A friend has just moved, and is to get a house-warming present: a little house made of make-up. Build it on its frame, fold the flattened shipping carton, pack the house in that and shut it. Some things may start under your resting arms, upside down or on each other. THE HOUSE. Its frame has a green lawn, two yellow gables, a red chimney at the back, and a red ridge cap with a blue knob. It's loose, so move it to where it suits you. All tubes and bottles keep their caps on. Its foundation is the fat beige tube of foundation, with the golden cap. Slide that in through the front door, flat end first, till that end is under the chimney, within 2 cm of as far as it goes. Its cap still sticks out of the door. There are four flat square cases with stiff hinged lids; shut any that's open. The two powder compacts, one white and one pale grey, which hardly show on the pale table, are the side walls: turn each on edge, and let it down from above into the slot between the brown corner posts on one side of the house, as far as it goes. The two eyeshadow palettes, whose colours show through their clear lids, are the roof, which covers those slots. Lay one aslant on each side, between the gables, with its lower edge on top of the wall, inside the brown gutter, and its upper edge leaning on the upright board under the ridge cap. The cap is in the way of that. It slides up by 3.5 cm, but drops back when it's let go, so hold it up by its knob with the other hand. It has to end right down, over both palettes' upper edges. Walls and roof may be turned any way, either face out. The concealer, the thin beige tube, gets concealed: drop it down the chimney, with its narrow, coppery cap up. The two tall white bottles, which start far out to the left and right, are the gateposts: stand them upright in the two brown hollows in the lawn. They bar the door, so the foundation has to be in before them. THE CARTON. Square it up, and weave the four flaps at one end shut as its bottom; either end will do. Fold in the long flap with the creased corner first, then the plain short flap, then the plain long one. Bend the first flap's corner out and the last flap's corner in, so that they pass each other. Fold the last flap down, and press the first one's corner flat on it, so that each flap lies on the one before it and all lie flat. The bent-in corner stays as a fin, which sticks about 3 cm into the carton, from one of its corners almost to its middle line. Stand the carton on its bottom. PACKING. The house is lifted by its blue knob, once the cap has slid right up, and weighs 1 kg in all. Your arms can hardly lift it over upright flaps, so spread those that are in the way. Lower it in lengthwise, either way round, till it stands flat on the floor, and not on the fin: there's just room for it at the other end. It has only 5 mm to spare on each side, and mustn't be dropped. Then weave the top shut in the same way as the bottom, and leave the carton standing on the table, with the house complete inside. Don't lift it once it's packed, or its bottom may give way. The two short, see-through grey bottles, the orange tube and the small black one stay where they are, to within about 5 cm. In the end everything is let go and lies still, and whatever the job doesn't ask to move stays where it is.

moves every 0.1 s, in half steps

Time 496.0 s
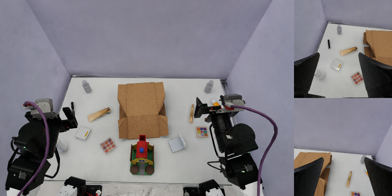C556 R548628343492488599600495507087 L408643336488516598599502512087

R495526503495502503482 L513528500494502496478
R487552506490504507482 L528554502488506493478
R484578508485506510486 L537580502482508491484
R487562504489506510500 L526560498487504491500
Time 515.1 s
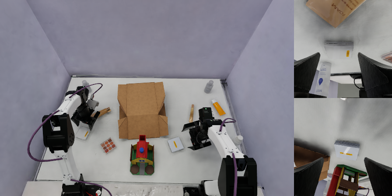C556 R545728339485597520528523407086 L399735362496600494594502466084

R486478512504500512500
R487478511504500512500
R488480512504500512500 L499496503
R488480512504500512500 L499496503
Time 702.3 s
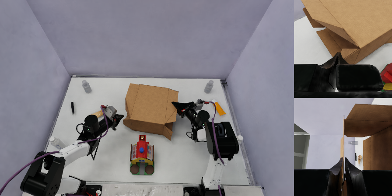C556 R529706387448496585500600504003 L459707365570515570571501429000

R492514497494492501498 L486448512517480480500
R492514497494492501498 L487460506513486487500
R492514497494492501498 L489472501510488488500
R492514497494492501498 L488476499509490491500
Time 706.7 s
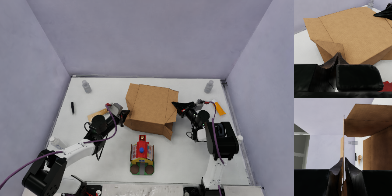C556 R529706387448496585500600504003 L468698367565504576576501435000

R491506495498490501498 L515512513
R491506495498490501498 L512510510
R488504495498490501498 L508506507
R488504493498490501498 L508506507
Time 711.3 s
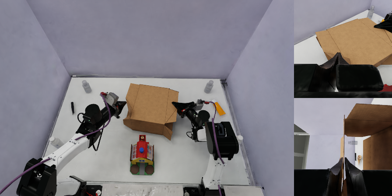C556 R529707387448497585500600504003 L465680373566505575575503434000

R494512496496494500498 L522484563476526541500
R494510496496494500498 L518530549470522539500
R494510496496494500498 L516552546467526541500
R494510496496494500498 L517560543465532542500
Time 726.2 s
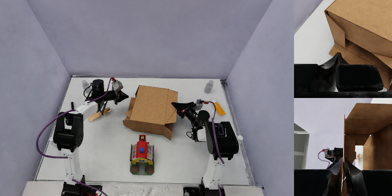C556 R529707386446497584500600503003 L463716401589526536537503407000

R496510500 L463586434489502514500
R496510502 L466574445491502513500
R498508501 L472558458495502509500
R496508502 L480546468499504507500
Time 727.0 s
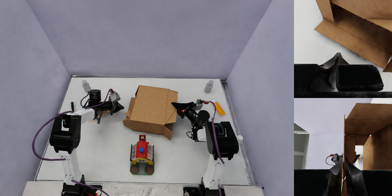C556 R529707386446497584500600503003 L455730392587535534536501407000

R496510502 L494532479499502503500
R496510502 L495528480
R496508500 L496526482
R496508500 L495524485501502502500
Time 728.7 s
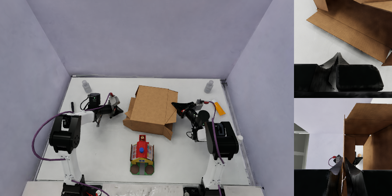C556 R529707386446497584500600503003 L454735388587537533536500407000

R496508502 L501506497
R496510502 L502504499
R496510502 L501504497
R496510500 L501504497
R496510500 L501504497
R496508500 L501504497
R496510502 L501504497
R496510502 L501504497
R496510502 L501504497
R496508502
R496508502
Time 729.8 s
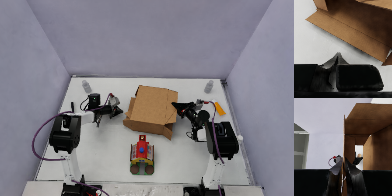C556 R529707386446497584500600503003 L454735388587537533536501407000

R496510502 L520508495
R496508502 L537512493497502499500
R496508500 L548514489
R496510500 L552514492
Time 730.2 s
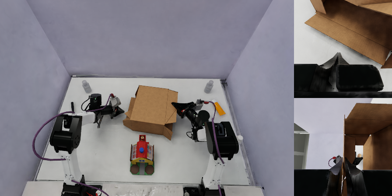C556 R529707386446497584500600503003 L456735387587536533534503406000

R496510500 L551516490494498501500
R496510502 L546520493492496502500
R490520498491496500498 L538504495493498499500
R484530495487494500498 L541486493496500497500
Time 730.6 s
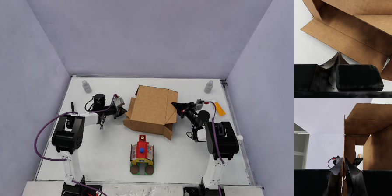C556 R529707386446497584500600503003 L460735387587536534535503406000

R480532492487492500498 L549476487496504497500
R478534491486492498498 L556464483498508496500
R477532489487490500498 L567458478498510496500
R474532488487488500498 L574452474497512495500
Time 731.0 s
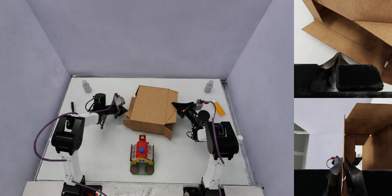C556 R529707386446497584500600503003 L462732387586536535536504407000

R465532484487486500498 L587456468495514494500
R457534481486482498498 L595464462492516493500
R454532478487480500498 L594476460490516494500
R450530476487478500498 L583488461487512497500
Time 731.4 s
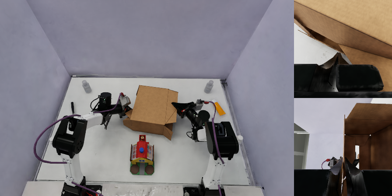C556 R529707386446497584500600503003 L472727384589534531531505405000

R450530476487478500498 L556490474487506497500
R453530477487480500498 L545490482490504498500
R453530477487480500498 L545488482492504497500
R453530477487480500498 L545488482493506499500
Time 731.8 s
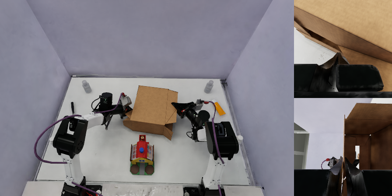C556 R528707386445497584500600504003 L472727384589534530531503405000

R471522487491488500498 L526494494492498502500
R487516495493494499498 L511500504493494504500
R498510501496498500498 L500504509491490504500
R502508504496500500498 L497504513492488506500
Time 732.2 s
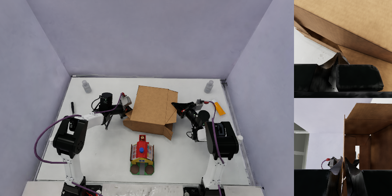C556 R529707386445497584500600504003 L472728383589534530532502405000

R502508504 L488504512494490505500
R501510502 L480502514494490505500
R499510503 L478500515496492504500
R499510503 L478500513496492504500
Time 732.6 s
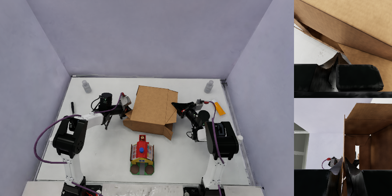C556 R529707386446497584500600504003 L471729383588536531533500406000

R499508503 L476498514497494504500
R499510503 L478496513
R498510501 L478496511
R498510501 L484494508
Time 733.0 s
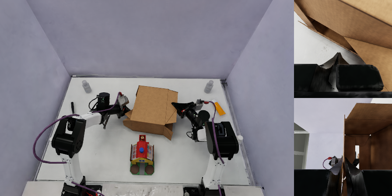C556 R529707386446497584500600504003 L467729385587537533536500407000

R499510503 L492492506
R499510503 L499492503
R498510501 L503490501
R498510501 L504490503
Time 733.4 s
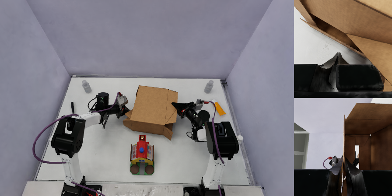C556 R529707386446497584500600504003 L466730385586538533536500407000

R496510502 L504490503
R499510503 L505490502
R499510503 L504488503
R499510503 L504490503
R498508501 L504488503
R498510501 L504488503
R499510503 L504488503
R499510503 L504488503
R498510501 L504488503
R498510501 L504488504
R496510502 L504488504
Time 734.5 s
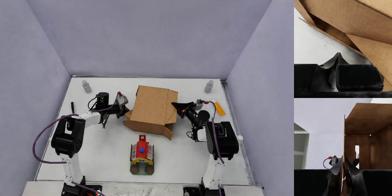C556 R529707386446497584500600504003 L466730385586538533536499407000

R499510503 L503488505
R499510503 L504492503
R499510503 L504492503
R496510502 L504492503
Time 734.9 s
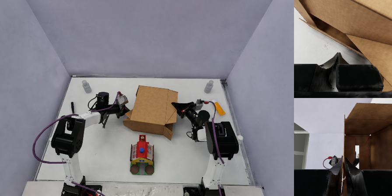C556 R529707386446497584500600504003 L466730385586538532536499407000

R498508501 L502492504
R499510503 L502492504
R499510503 L504492503
R499508503 L502490504
R499510503 L502492504
R499510503 L502492504
R498510501 L477480494
R496510502 L452468484
R499510503 L429458473
R499510503 L427452451502496499500
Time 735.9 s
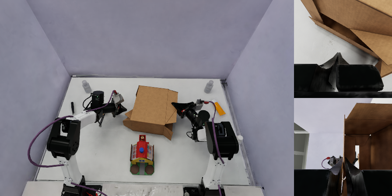C556 R529707386446497584500600504003 L459724385586537535537501407000

R499510503 L440460429498494501500
R499510503 L457470418494494501500
R499510503 L473478410494490501500
R499510503 L481486407494486501500
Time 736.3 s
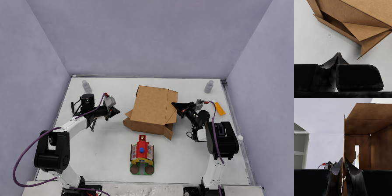C556 R529707386445497584500600504003 L452716374585536539540503409000

R499510503 L484498401491480500500
R496508502 L483512408493474499500
R498510501 L482522415495470498500
R498510501 L481532420496468497500
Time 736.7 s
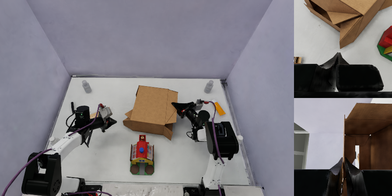C556 R529707386445497584500600504003 L448715358581536546549501413000

R499510503 L495550436500468496500
R499510503 L506562454502468495500
R499510503 L513560476502472495500
R499510503 L528548515502476495500
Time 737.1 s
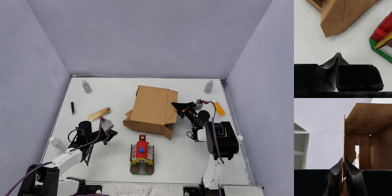C556 R529707386445497584500600504003 L450724347577537552556499417000

R498508501 L541530551506480495500
R498510501 L557530570506484495500
R499510503 L548516570507486496500
R499510503 L536486578513486496500
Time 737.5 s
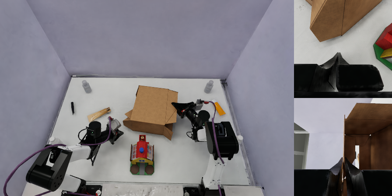C556 R529707386445497584500600504003 L457733350576539552558496419000

R499508503 L524472575515486495500
R496510502 L521476565511488495500
R491510500494496501498 L523490556507492496500
R485512496494494501498 L527496549504494496500
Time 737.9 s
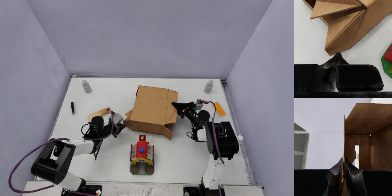C556 R529707386445497584500600504003 L460729360575535556560500420000

R487512495494494501498 L529498546503494496500
R487512497494494501498 L534498541503494496500
R474518488491490500498 L544490534506498495500
R462524481488484499498 L554482529507502492500
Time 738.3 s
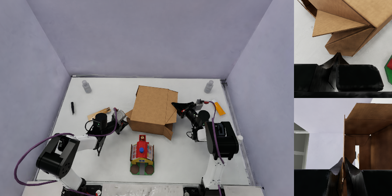C556 R529707386445497584500600504003 L464729364575535556560500420000

R453528477488480499498 L564478522509504491500
R443532470486474498498 L571472516510506488500
R445532469486476498498 L560474513510504488500
R446532471487476500498 L546474511510504488500
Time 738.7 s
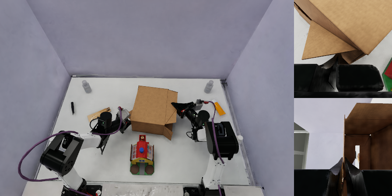C556 R528707386445497584500600504003 L469729365576534555558500419000

R471522486489486501498 L512486516505496493500
R488516495493494499498 L495496521503490496500
R502510504494500501498 L482504522502488499500
R504508504496502500498 L480506523502486499500
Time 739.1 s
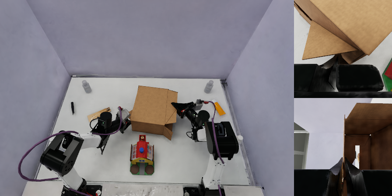C556 R528707386445497584500600504003 L469728366576534555559500419000

R504510504 L472506516502488499500
R502510504 L467506510502490499500
R502510504 L464504504502492499500
R499510503 L473506500502494499500
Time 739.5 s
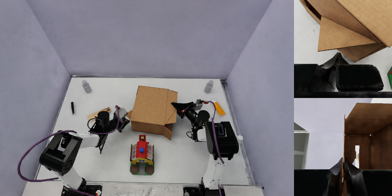C556 R528707386445497584500600504003 L465729368574535558562499421000

R502510504 L480502492
R502510504 L483498493
R502510504 L480498492
R502510504 L477498494
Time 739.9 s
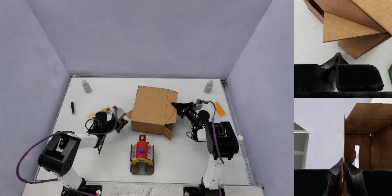C556 R528707386445497584500600504003 L463729367574535558562499422000

R499510503 L476500492
R502510504 L482500491
R502510504 L488500493
R502510504 L493500495
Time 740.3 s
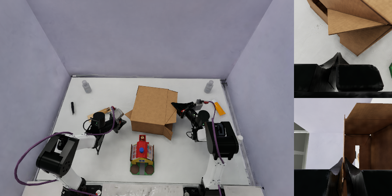C556 R528707386445497584500600504003 L460729366574534558562499422000

R499508503 L496502496
R499510503 L496502496
R502510504 L494504496
R502510504 L494504496
R502510504 L494502496
R499510503 L494504496
R502510504 L494504496
R502510504 L494504496
R502508504 L494504496
R501510502 L494504496
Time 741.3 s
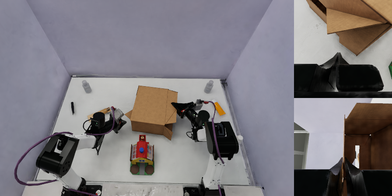C556 R528707386445497584500600504003 L460729366574535558562499421000

R502510504 L495502498
R502510504 L497496504
R499510503 L498492505
R499510503 L498494505
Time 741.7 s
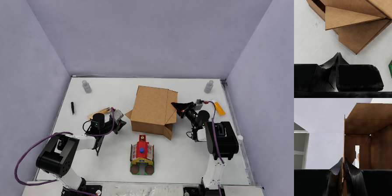C556 R528707386445497584500600504003 L460729365574534558562499421000

R499510503 L498496505
R502510504 L497498504
R502510504 L497500504
R502510504 L497498504
R502510504 L497500504
R502510504
R502510504
R502510504
R502510504
R502510504 L485478519499502503500
R501510502 L471456532497506504500
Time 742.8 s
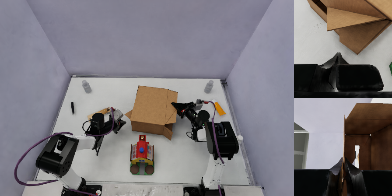C556 R528707386445497584500600504003 L459729366574534559562500422000

R499510503 L465440542497510504500
R502510504 L476422546497518504500
R502510504 L485426532494526505500
R502508504 L492440520487530506500
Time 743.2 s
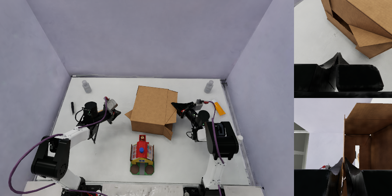C556 R528707386445497584500600504003 L453715377575532558560505420000

R499510503 L508440503485536505500
R499510503 L528438488482540504500
R502510504 L540444478481540503500
R502510504 L560464459480538501500
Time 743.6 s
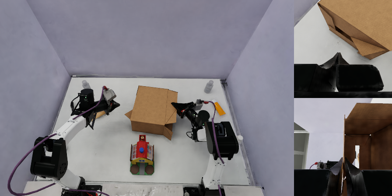C556 R528707386445497584500600504003 L454702381581533548549508413000

R502510504 L578490441478536500500
R502510504 L584510431476534501500
R502510504 L567520438480526501500
R502510504 L536524455487518500500
